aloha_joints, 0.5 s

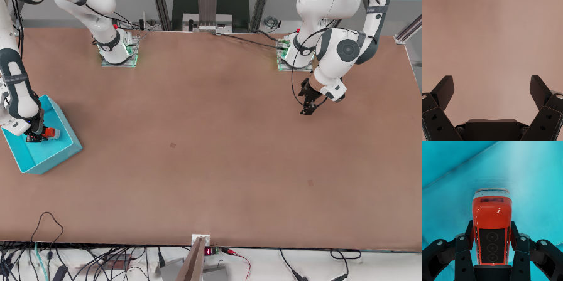R joints -7 27 -20 -121 17 145 -136, 509 -779 46, -1 1 -100, 99 15 -1, 51. L joints -4 -15 -8 -154 -4 138 -99, 388 438 171, -1 0 -100, 100 -1 -1, 87. Camera 860 28 1031, -32 0 -95, -2 100 1
[-0.067, -0.268, -0.141, -2.687, -0.066, 2.406, -1.722, 1.00, -0.114, 0.476, -0.347, -2.111, 0.296, 2.532, -2.380, 0.58]

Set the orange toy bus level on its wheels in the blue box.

[-0.067, -0.268, -0.141, -2.687, -0.066, 2.406, -1.722, 1.00, -0.130, 0.525, -0.327, -2.104, 0.317, 2.589, -2.397, 0.12]
